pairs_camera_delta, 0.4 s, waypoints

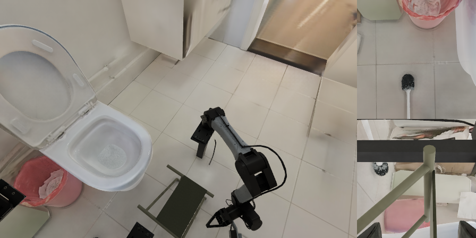R 139 470 819, -91 39 -17, -6 -52 -85, 52. L -433 223 433, -39 30 87, 53 -70 48, 98. Camera 1166, 0 -55 -84

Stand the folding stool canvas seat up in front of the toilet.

done
